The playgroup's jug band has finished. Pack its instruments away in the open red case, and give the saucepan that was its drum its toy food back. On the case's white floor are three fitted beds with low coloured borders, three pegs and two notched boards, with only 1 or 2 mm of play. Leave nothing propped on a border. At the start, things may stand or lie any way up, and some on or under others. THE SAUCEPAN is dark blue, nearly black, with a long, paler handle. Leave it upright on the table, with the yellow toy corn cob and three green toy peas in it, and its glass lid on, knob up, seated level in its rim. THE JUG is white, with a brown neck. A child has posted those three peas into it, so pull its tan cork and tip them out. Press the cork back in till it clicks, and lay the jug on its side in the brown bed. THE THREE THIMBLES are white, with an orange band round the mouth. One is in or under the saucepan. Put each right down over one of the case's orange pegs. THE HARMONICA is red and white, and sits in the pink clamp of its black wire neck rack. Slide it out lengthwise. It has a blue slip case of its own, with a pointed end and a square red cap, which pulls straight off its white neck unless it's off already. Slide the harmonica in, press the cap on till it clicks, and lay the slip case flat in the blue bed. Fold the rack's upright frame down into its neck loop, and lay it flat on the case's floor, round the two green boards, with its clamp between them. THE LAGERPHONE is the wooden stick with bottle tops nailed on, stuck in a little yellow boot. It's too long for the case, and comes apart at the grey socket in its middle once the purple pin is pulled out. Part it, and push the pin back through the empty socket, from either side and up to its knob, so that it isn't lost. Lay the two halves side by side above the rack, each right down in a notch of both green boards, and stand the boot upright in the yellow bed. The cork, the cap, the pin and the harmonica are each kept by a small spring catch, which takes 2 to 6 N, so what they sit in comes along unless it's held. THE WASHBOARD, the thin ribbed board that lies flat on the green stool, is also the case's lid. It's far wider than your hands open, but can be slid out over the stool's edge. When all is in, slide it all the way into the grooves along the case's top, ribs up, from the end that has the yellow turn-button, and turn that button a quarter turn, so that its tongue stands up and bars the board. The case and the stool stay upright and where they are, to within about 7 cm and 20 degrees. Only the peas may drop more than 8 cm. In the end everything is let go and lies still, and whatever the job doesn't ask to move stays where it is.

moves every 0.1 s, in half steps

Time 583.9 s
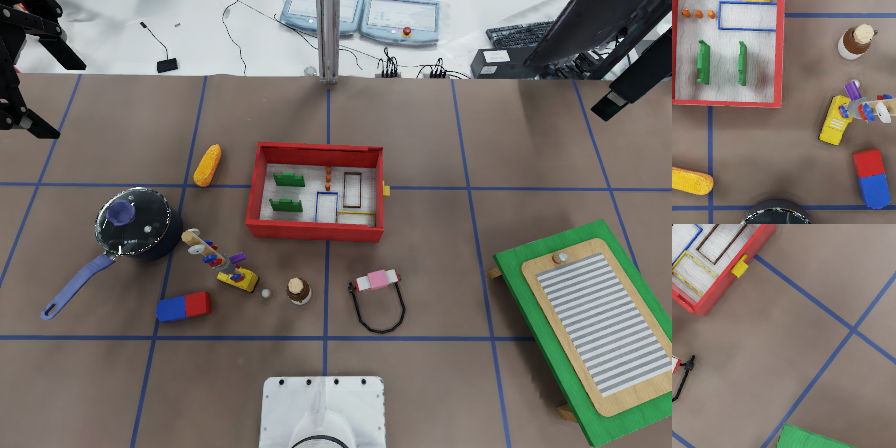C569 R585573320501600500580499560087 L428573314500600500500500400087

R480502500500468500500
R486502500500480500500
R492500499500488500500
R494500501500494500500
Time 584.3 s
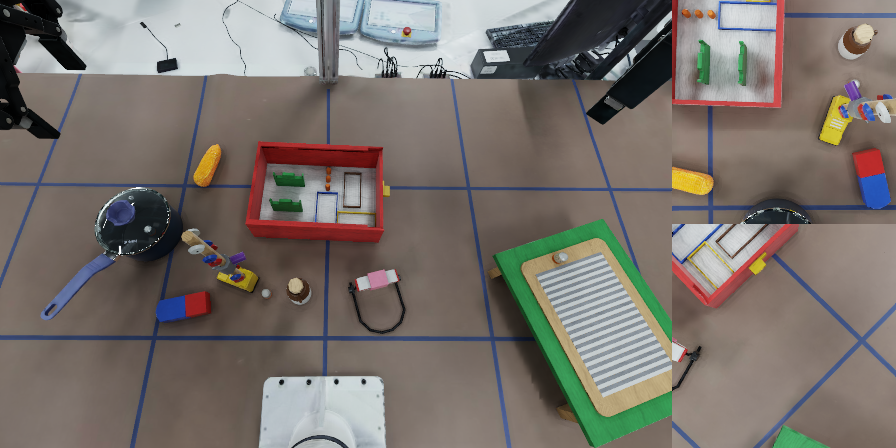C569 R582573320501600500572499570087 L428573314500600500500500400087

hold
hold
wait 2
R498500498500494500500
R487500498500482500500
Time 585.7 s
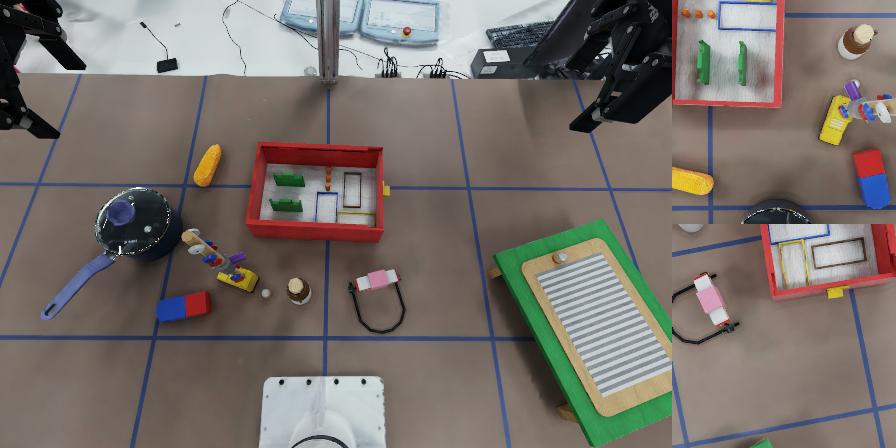C569 R570573319500600500516500599087 L428573314500600500500500400087

R471498495500456500500
R483500497500474500500
R491500497500486500500
R496500499
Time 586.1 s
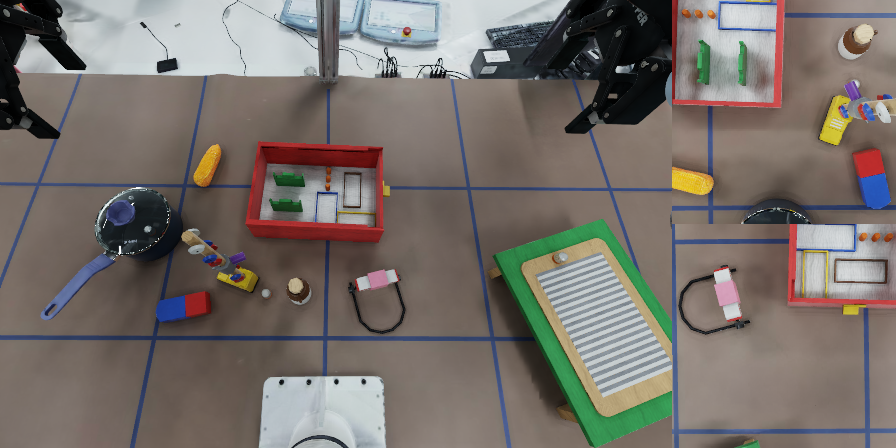C569 R567573319500600500501500600087 L428573314500600500500500400087

hold
hold
hold
hold
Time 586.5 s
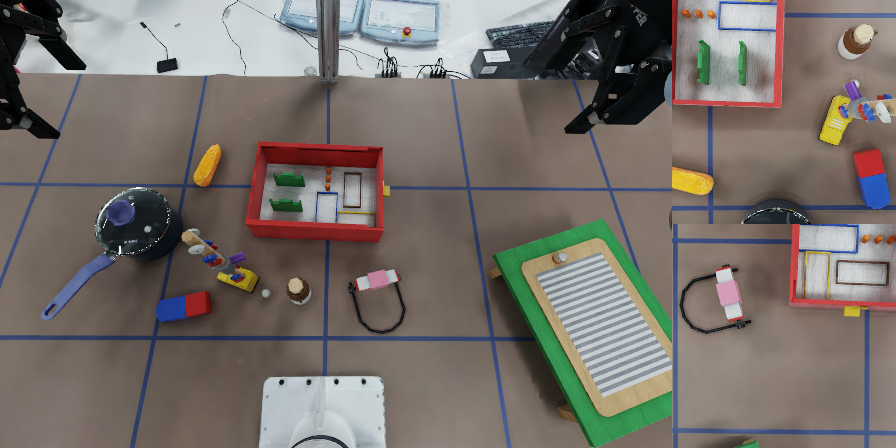C569 R566573319500600500500500600087 L428573314500600500500500400087

hold
R500502502
R495508505500506500500
R486516513500510500500
R476530523500518498500
R465544531500524498500
R454558539499530496500
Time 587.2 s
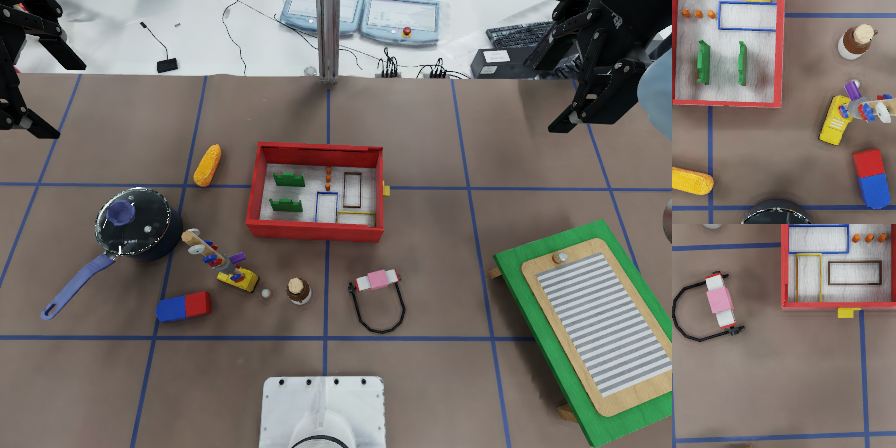C569 R564575320500600500504500600087 L428573314500600500500500400087

R443572545499536496500
R433584548499542496500
R426598552500546498500
R418612551502552498500
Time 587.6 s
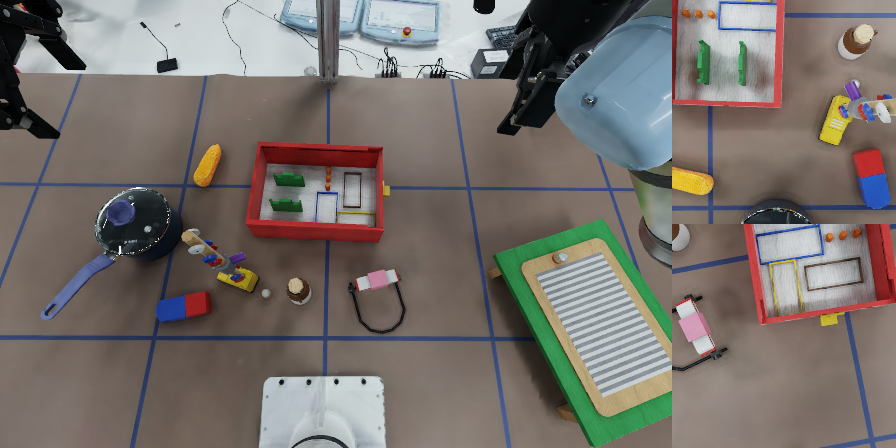C569 R556585327502600500522500598087 L428573314500600500500500400087

R411626550502556498500
R405638547502558498500
R400650542502560498500
R398660534502562498500
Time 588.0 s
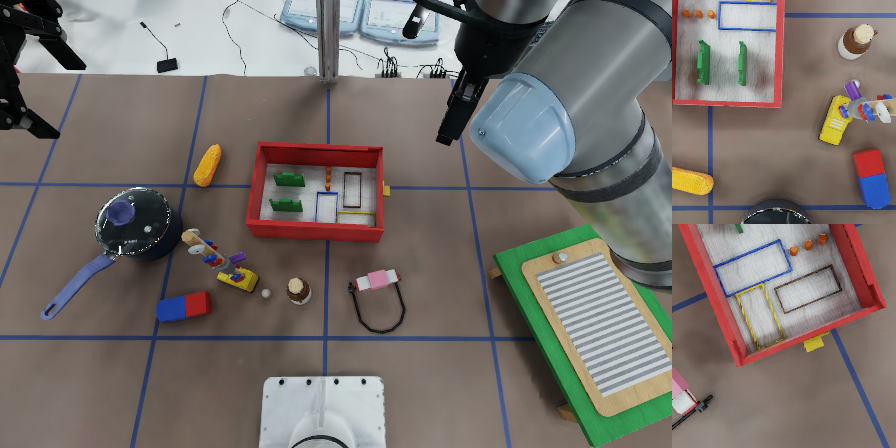C569 R545601333503600500544499590087 L428573314500600500500500400087

R397668526502564500500
R398672518502564500500
R398676510502564502500
R403676501502564502500
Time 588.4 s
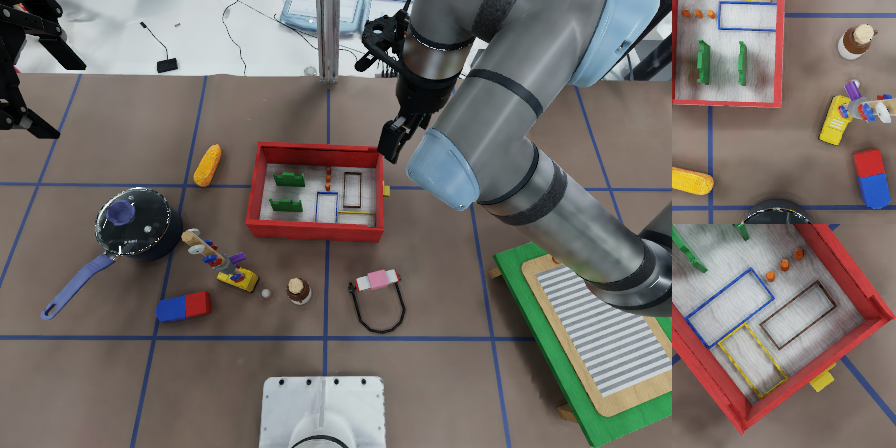C569 R532621335503600500566498575087 L428573314500600500500500400087

R407674492502562502500
R412668483500558502500
R419662476500556502500
R426652473501552504500
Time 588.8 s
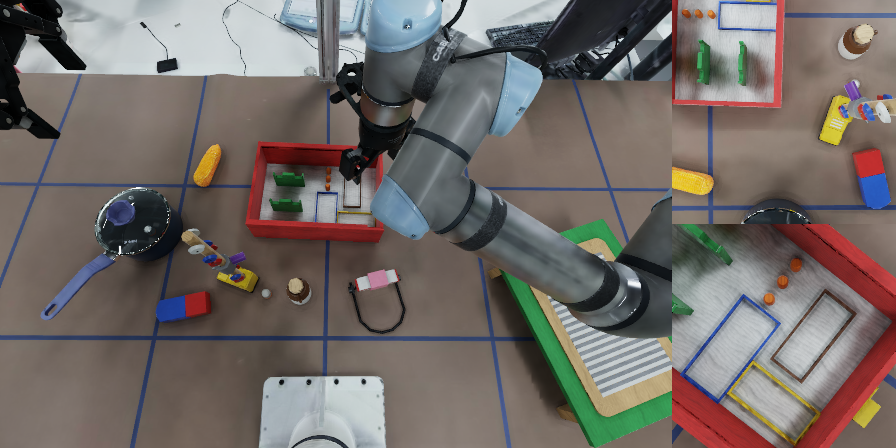C569 R522638334502600500581498559087 L428573314500600500500500400087

R436638469501548504500
R446624469501542504500
R456604471500536502500
R465584476500528502500
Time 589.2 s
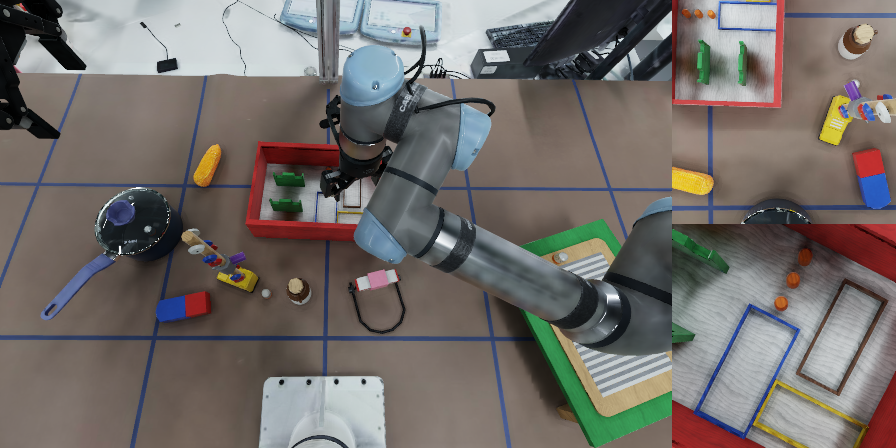C569 R514656331500600500591499540087 L428573314500600500500500400087

R476562482500520500500
R486540488500512500500
R493524493500508500500
R499514496
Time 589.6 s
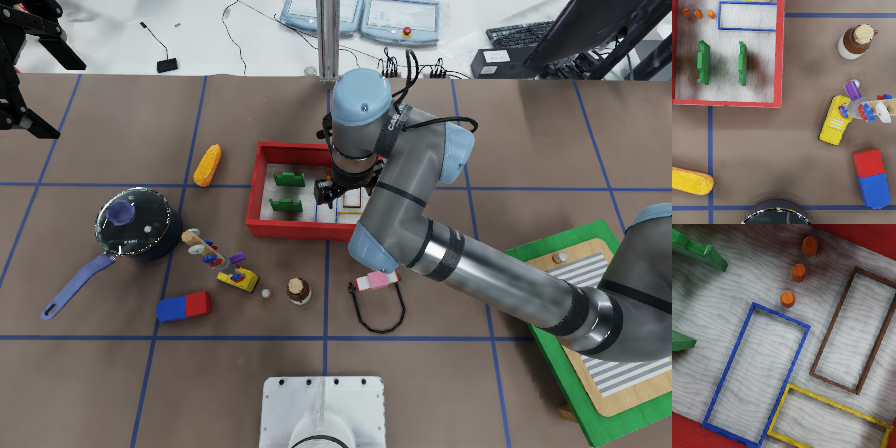C569 R511661329500600501594500535087 L428573314500600500500500400087

R502508498
R502506498
R502504498
R502504500
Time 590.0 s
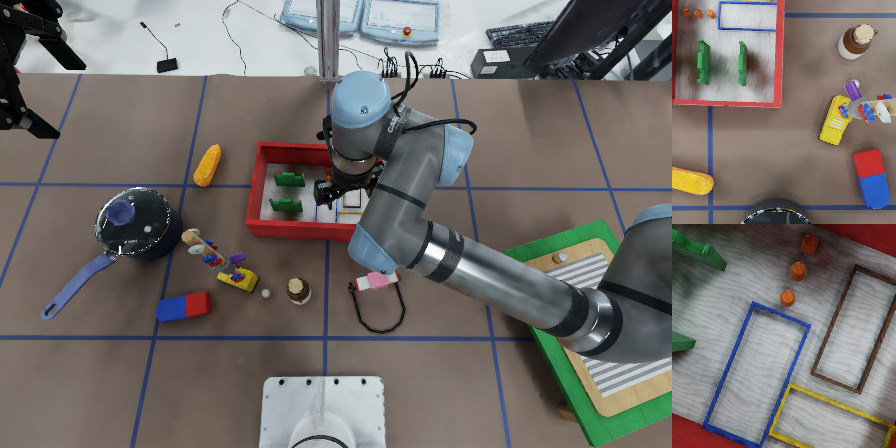C569 R511662329500600501594500534087 L428573314500600500500500400087

hold
hold
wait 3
R504498497498494502500
R515500491499478508500
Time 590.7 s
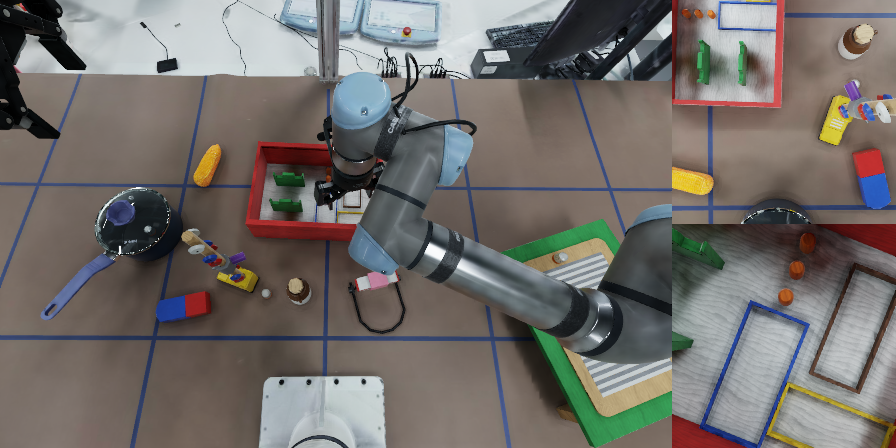C569 R511662328500600500594500534087 L428573314500600500500500400087

R530498485499460516500
R542494476500442524500
R550490475503436526500
R544488476502442524500
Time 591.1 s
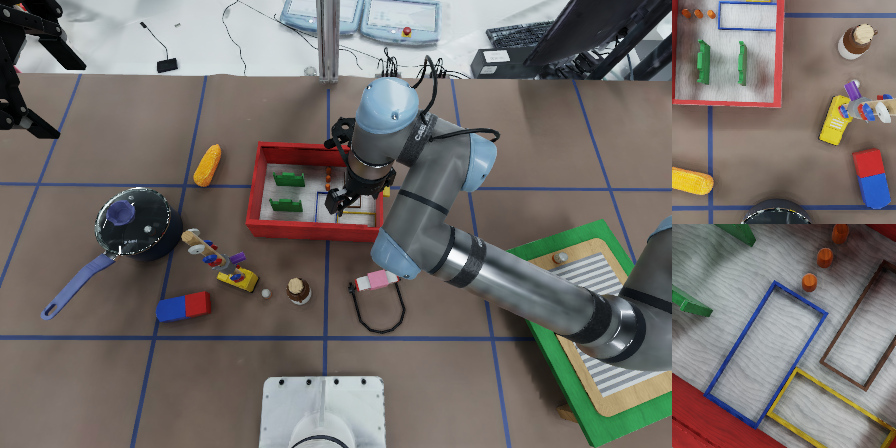C569 R516663326492600499585507552087 L428573314500600500500500400087

R533490482503458516500
R520490488502474510500
R511492494501486506500
R506494499501494504500
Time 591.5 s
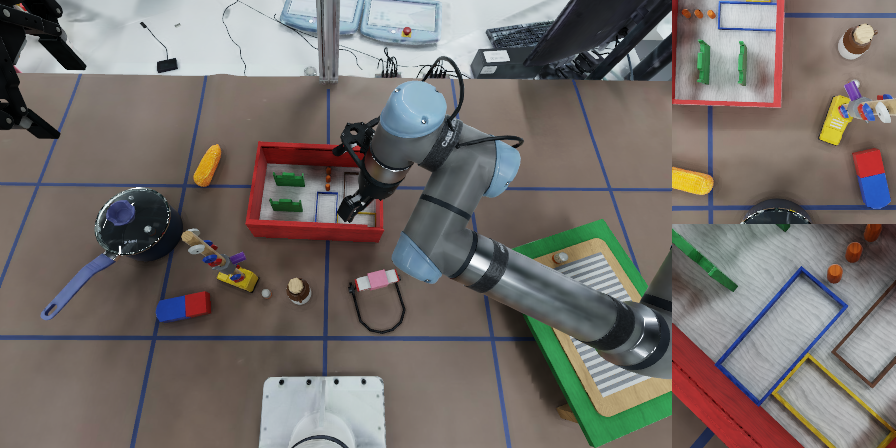C569 R519662324487599498576511564087 L428573314500600500500500400087

R502496502
R500496502
R500496502
hold
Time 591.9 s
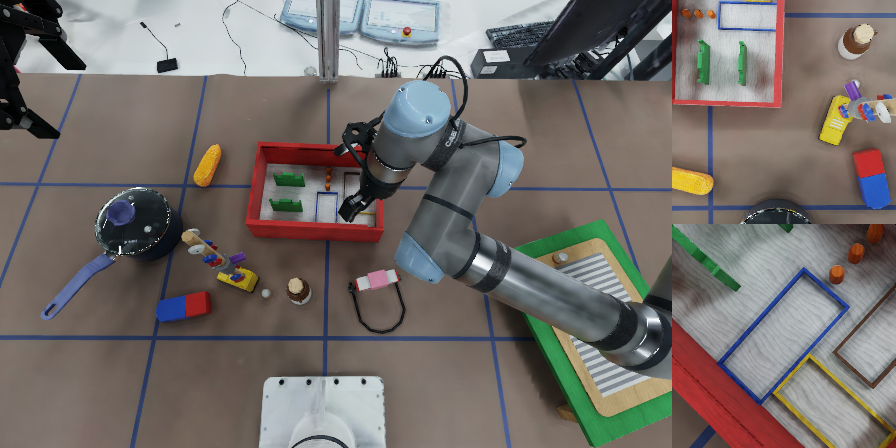C569 R519661324486599498576512564087 L428573314500600500500500400087

hold
hold
R504504499500496500500
R513516492501484506500
R527534481504468511500
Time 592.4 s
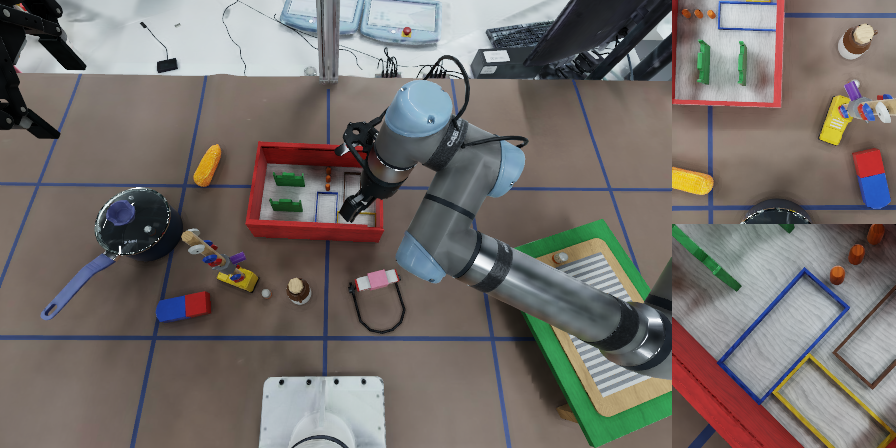C569 R519661324486599498575512565087 L428573314500600500500500400087

R545550466505446519500
R564562450511426528500
R583568430514410534500
R600568411519398539500
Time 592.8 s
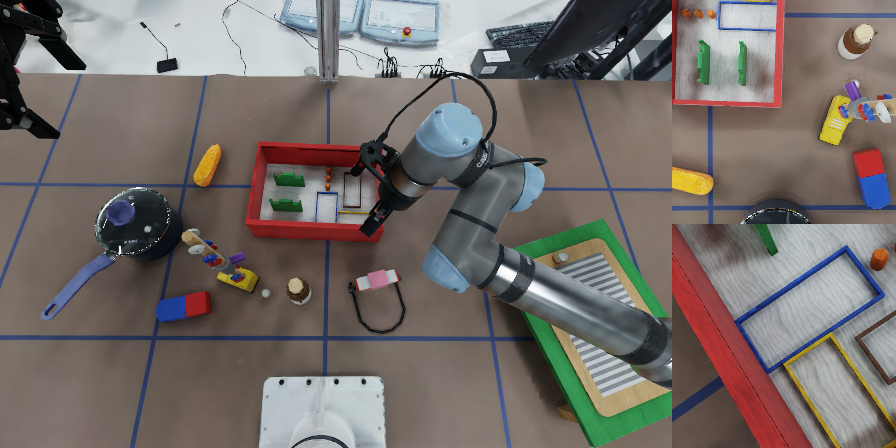C569 R525667320477597497557516581087 L428573314500600500500500400087

R616560396524390542500
R624548385526390544500
R625532380528394544500
R617518384528404542500
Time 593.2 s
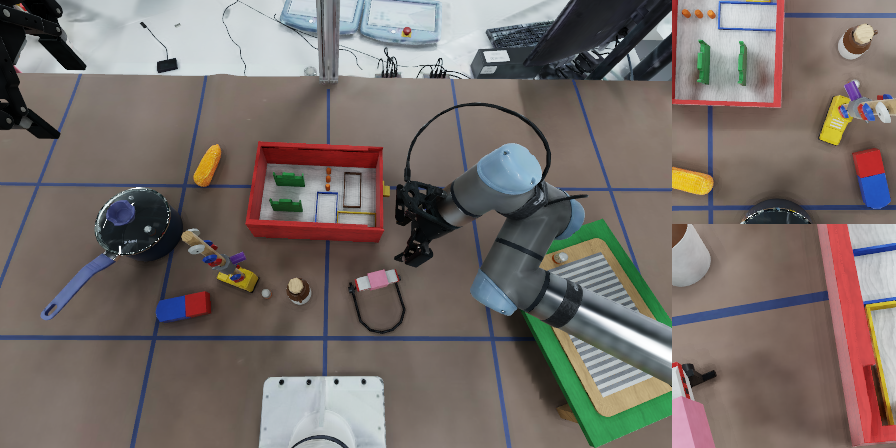C569 R541675307461592492508512599087 L428573314500600500500500400087

R603508396525418536500
R579502417521438527500
R551500444513460518500
R530500464508476511500
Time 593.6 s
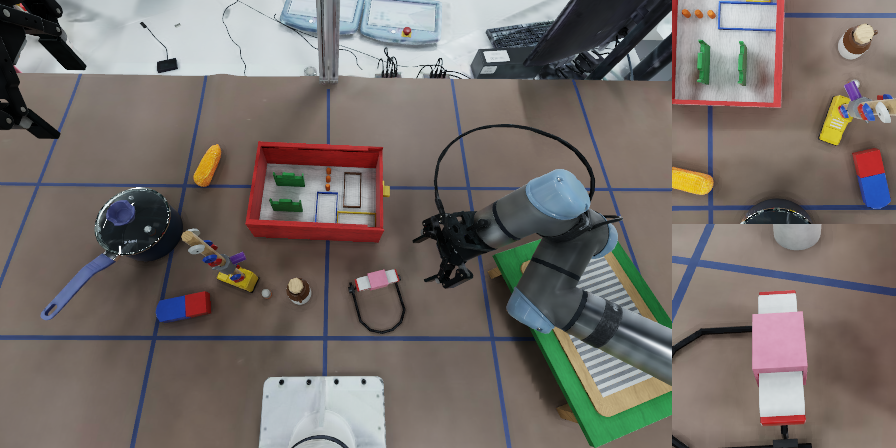C569 R551675297453587488480503598087 L428573314500600500500500400087

R515502479503488506500
R506502489502494502500
R501502494
R499502494
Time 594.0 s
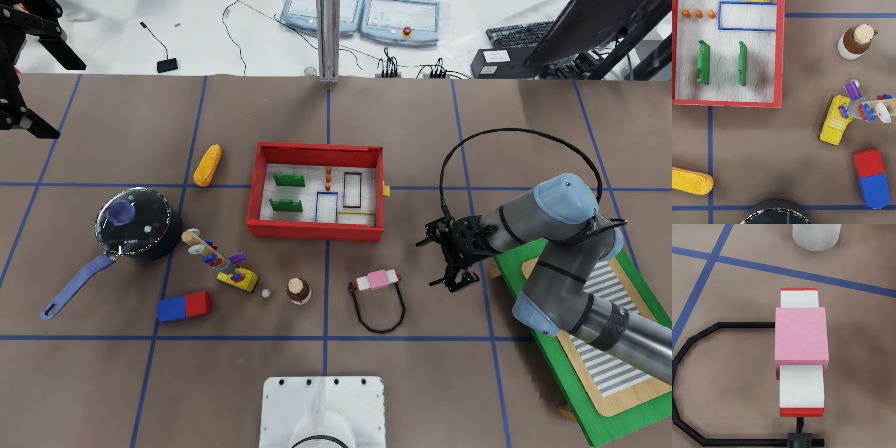C569 R552675295452587487475500597087 L428573314500600500500500400087

R499502496
hold
hold
hold
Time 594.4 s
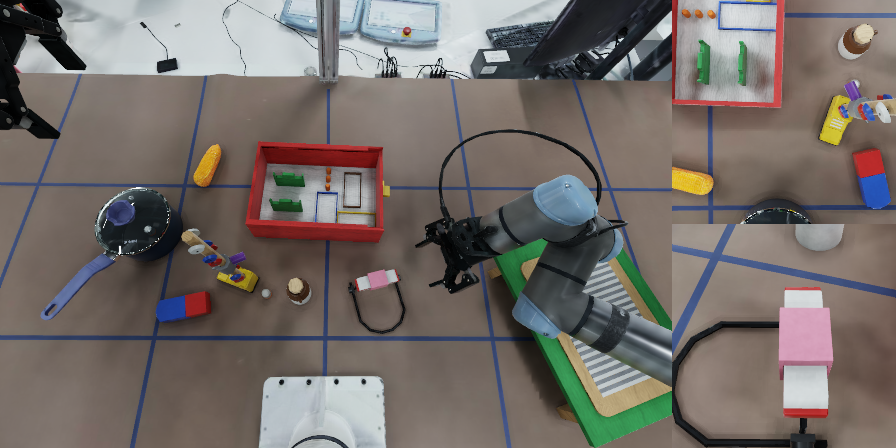C569 R552675295452587487475500597087 L428573314500600500500500400087

hold
hold
R487498498500500500461
R477498496500500500461
R464496492500500500461
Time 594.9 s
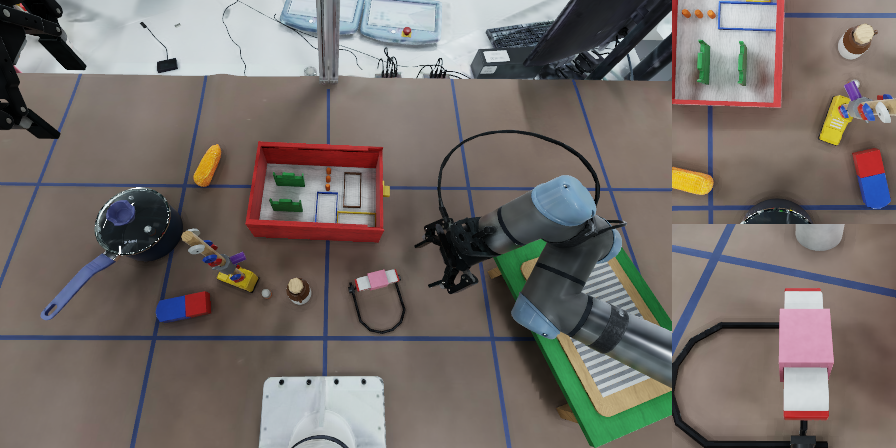C569 R551675295452587487475500597082 L428573314500600500500500400087

R457494489
R457494489500500500471
R455494488500500500486
R455494488
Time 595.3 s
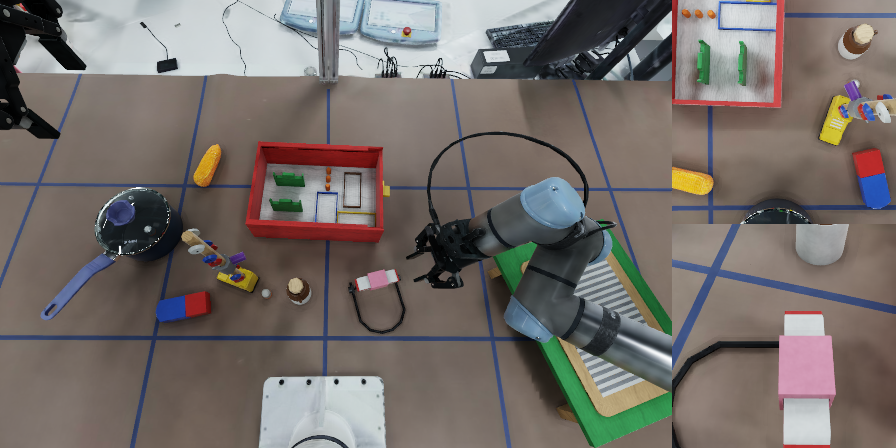C569 R547675293452587487475500597048 L428573314500600500500500400087

R453494488
R451492488
R453492488
R453494488
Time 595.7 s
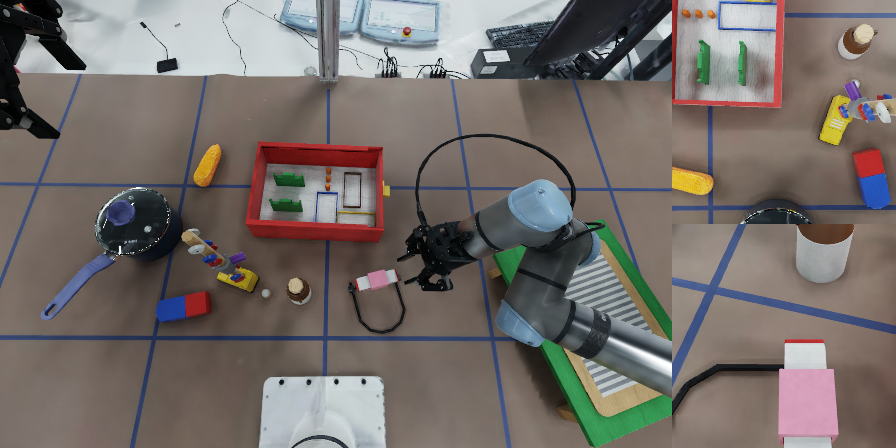C569 R541674292452587487475500597048 L428573314500600500500500400087

R455498488
R457500489
R459500489
R462500491
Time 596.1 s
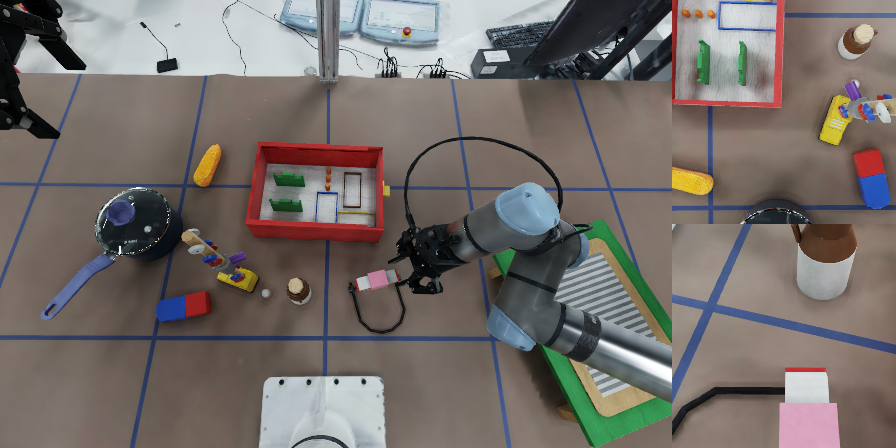C569 R537674290452587487475500597048 L428573314500600500500500400087

R468506491
R473510495
R479514496
R481518497
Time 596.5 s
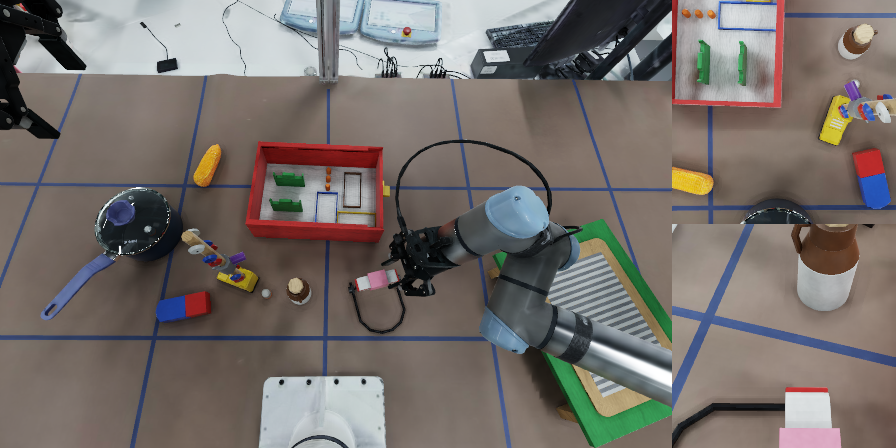C569 R533675289452587487475500597048 L428573314500600500500500400087

R483518497
R485516497
R487514498
R489512498
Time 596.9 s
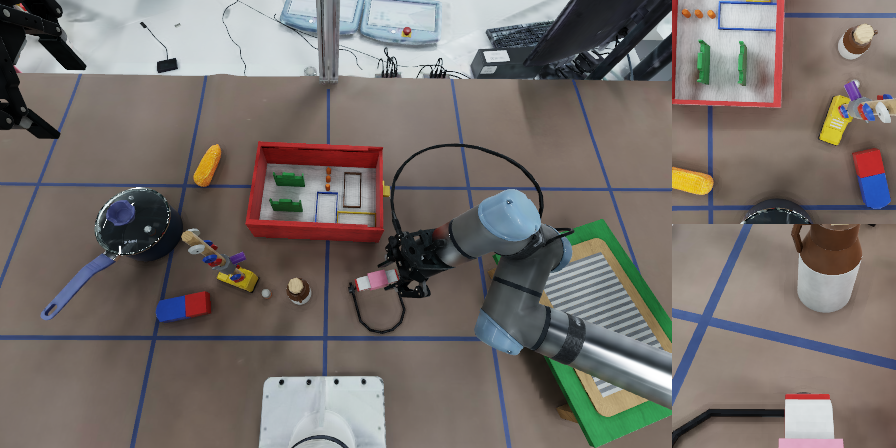C569 R531677289452587487475500597048 L428573314500600500500500400087

R491512497
R492510499
R494510499
R494510499
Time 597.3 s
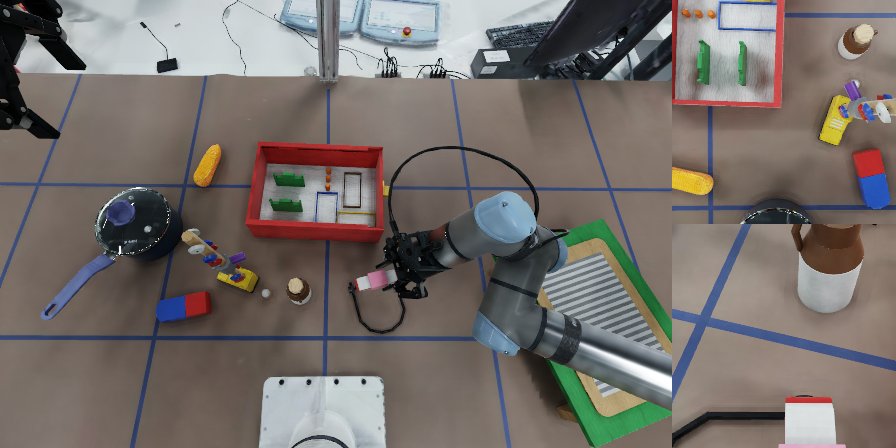C569 R530678289452587487475500597048 L428573314500600500500500400087

R494510499
R494508499
R494508499
R494508499
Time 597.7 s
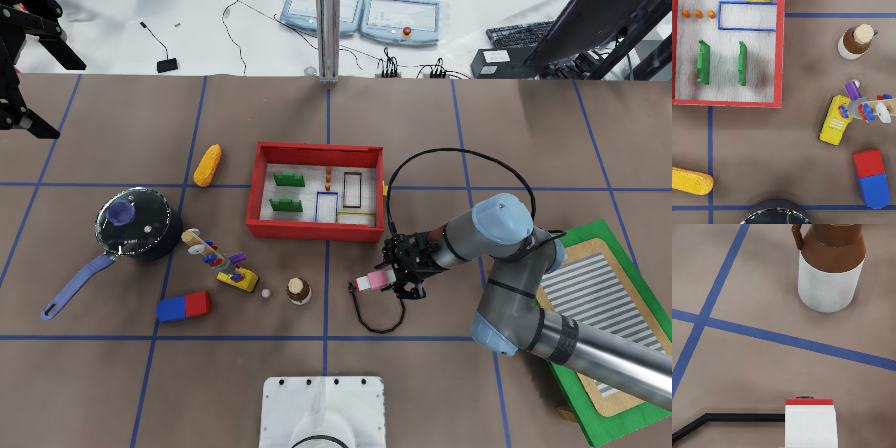C569 R530679289452587487475500597048 L428573314500600500500500400087

R494508499
R496508499
R496508499
R496508501
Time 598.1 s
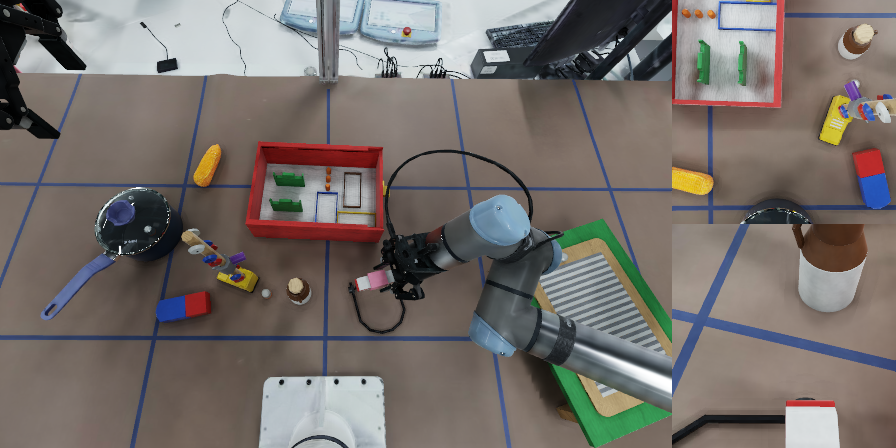C569 R529680288452587487475500597048 L428573314500600500500500400087

R496508501
R494506501
R494506499
R496504501
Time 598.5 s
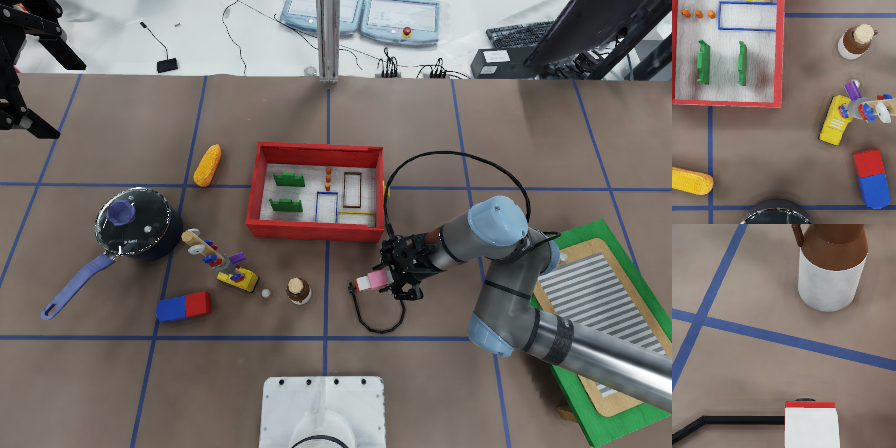C569 R529681288452587487475500597048 L428573314500600500500500400087

R496502501
R498502500
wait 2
R500500500500500500460
R500500500500500500460
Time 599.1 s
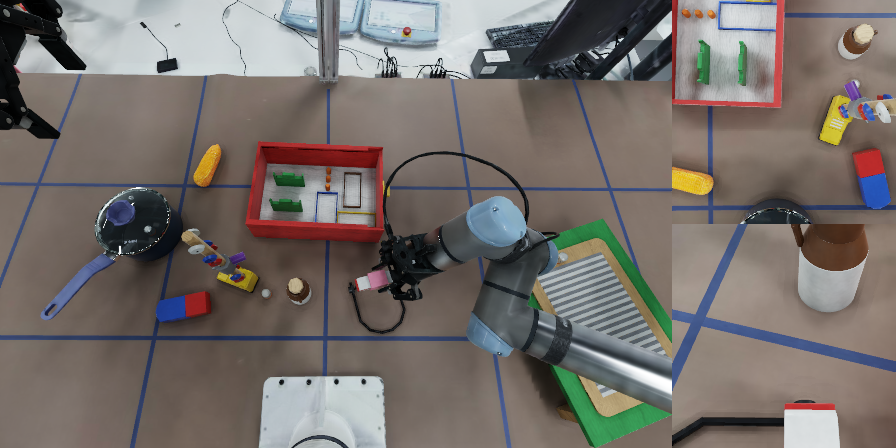C569 R528681288452587487475500597048 L428573314500600500500500400087

R500498500500500500460
hold
R500498500500500500462
R500500500500500500465
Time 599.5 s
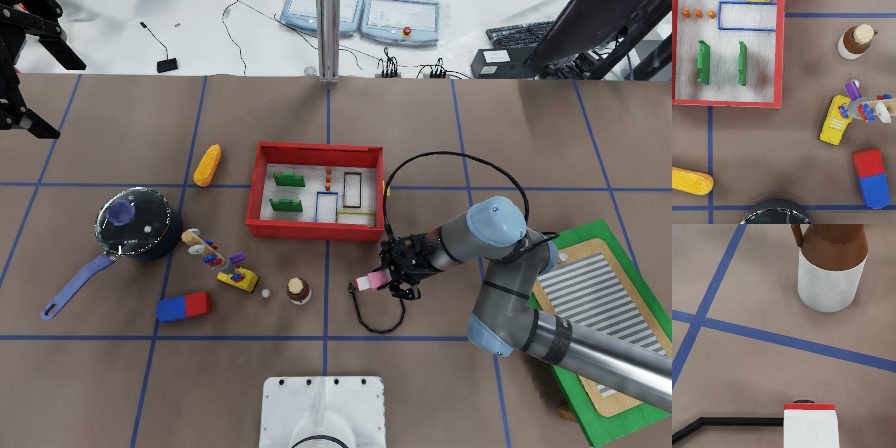C569 R528681288452587487475500597035 L428573314500600500500500400087

R500500500500500500465
R500488500500500500464
R500476500
R500464500
R502456502
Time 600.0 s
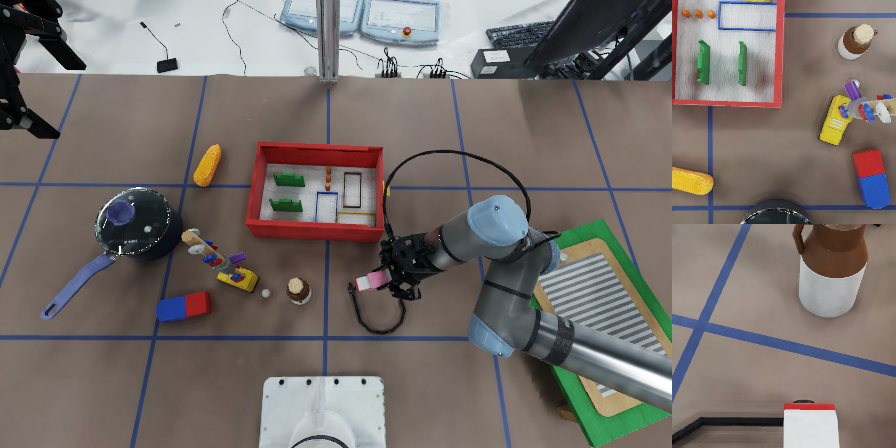C569 R528679288452587487475500597035 L428573314500600500500500400087

R502452502
R502462502
R502474502
R502484502
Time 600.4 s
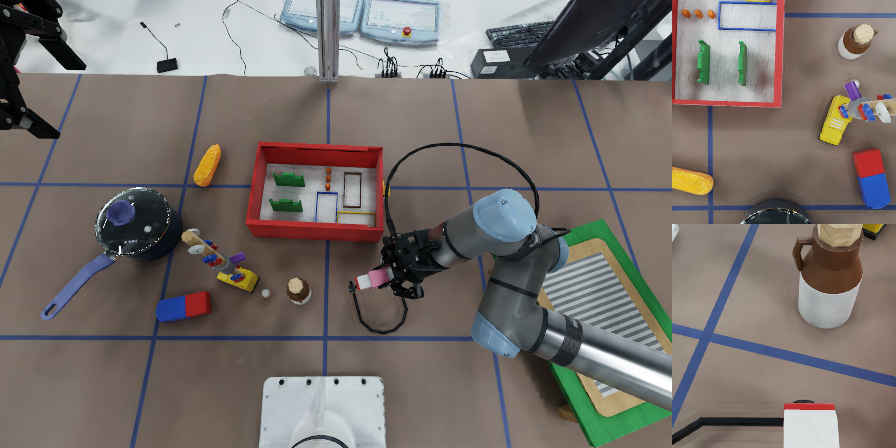C569 R528674288452587487475500597035 L428573314500600500500500400087

R503492504
R502496502
hold
hold
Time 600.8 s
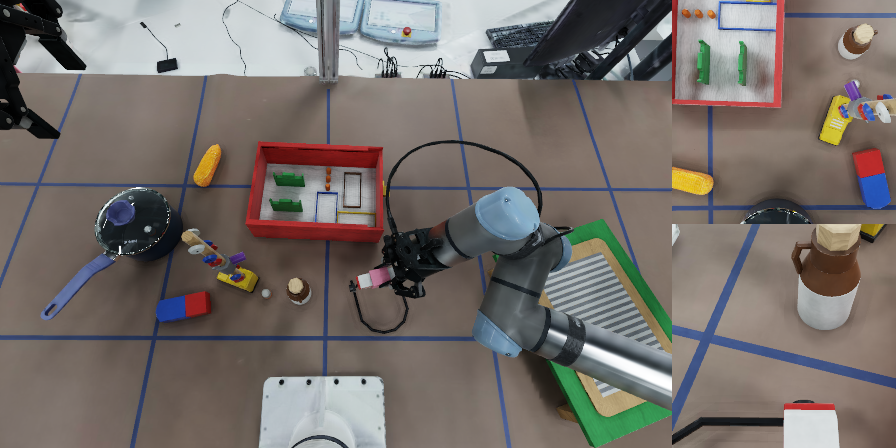C569 R528673288452587487475500597035 L428573314500600500500500400087

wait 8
R476474527505506507490
R426402588521518525490
R371296663537534550490
R381306653535532547490
R408340620527524538490
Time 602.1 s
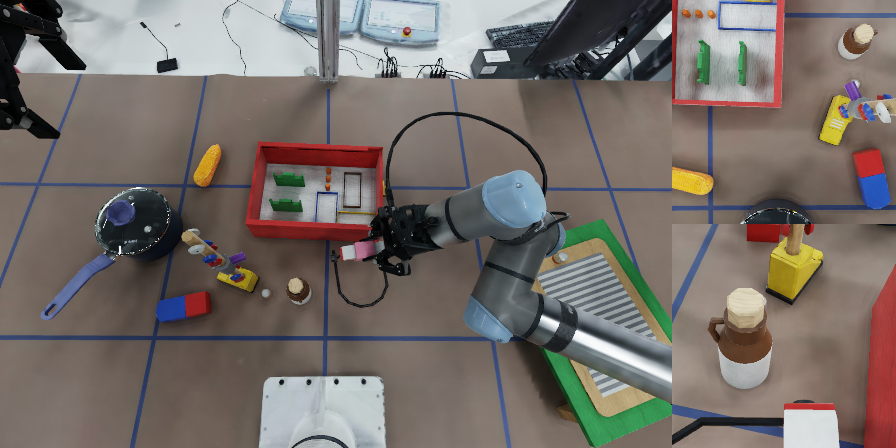C569 R517658302440580502486487598035 L428573314500600500500500400087

R397280640531530551490
R425326605525524540490
R413262627530530554490
R436312597524524542490
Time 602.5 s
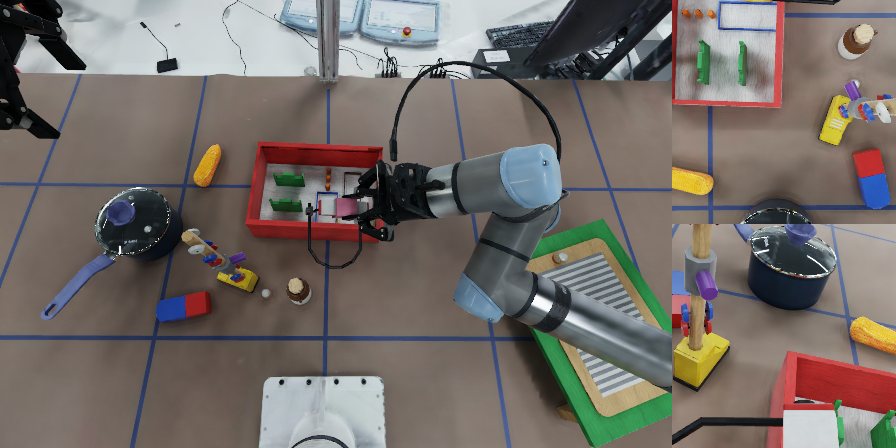C569 R507635316428567518500474597035 L428573314500600500500500400087

R444318585522520541490
R463370557515514528490
R478414536509508519490
R489448520506504511490
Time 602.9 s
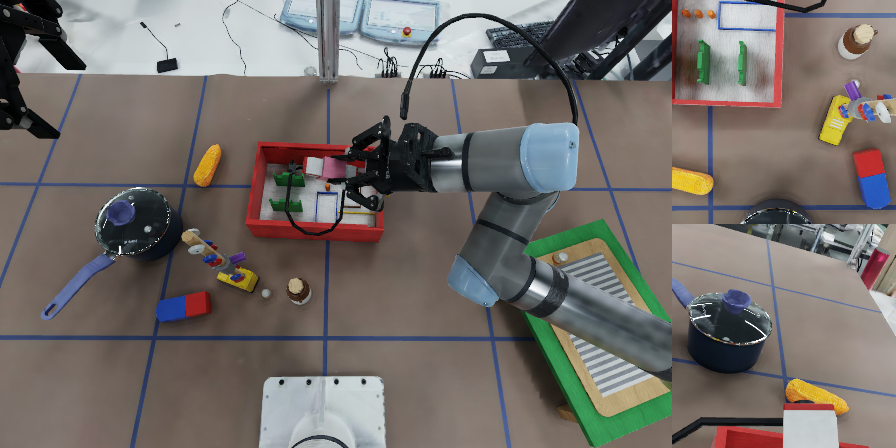C569 R501619324421555527510468594035 L428573314500600500500500400087

R496472511503502506490
R499484506
R499490504
R500492502
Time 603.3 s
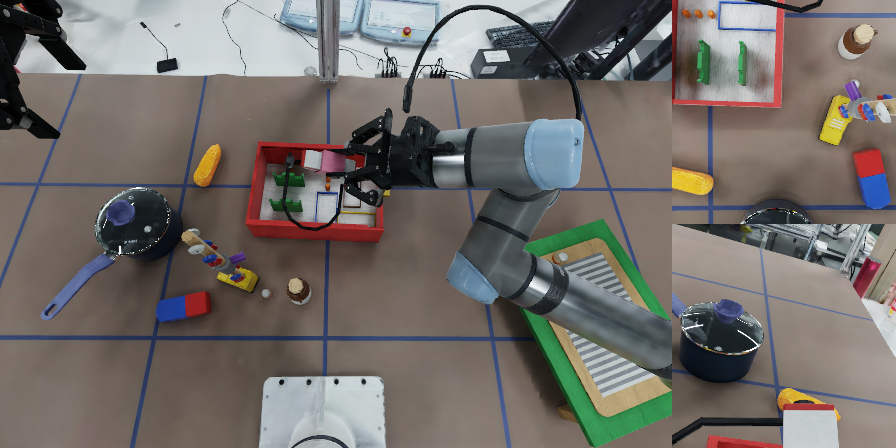C569 R501617325420554528511468594035 L428573314500600500500500400087

R500496502
hold
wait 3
L505504503
L518516511504504499500
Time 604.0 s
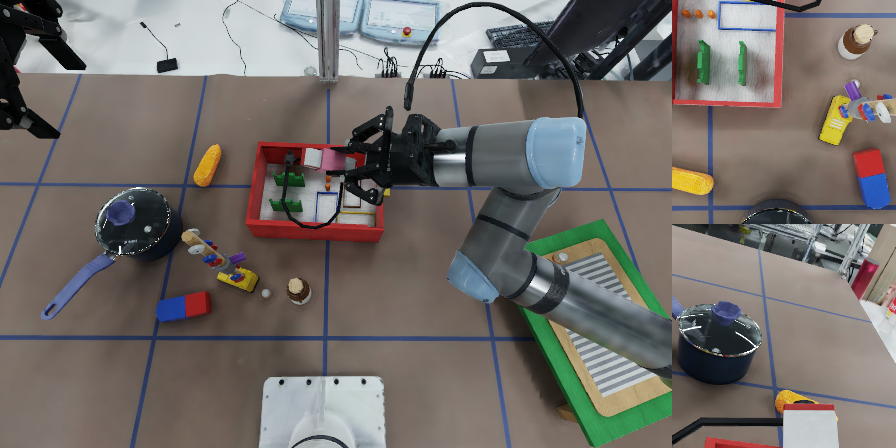C569 R501616325420553528512467594035 L428573314500600500500500400087

L541534523510508498500
L567556537516514497500
L598574546521516494500
L626588549527520491500
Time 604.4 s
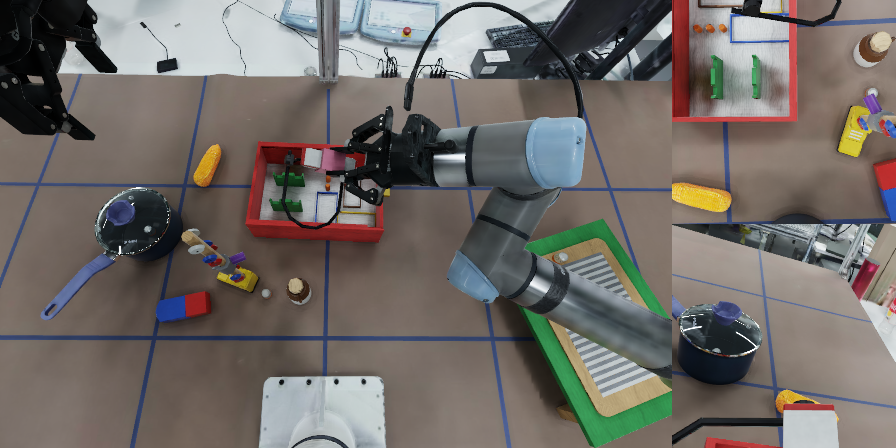C569 R501616325420553528512467594035 L434577317501600505496505400087

L652598546530520485500
L671600537533518478500
L681598523532516472500
L682590508529514468500
